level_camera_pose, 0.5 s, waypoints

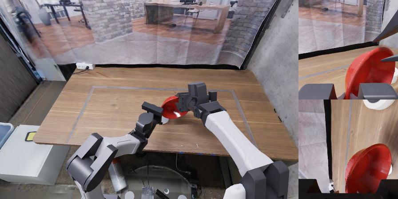R 130 578 502, -7 62 78, 5 79 -62, 35. L 58 664 502, 46 3 89, 89 0 -46, 7. Camera 824, -1 75 66, 100 1 0
R532644375493562578505579438035 L514666375546503589589500454007

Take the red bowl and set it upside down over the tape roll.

R531646379492561579506579439033 L514666375546503589589500454000
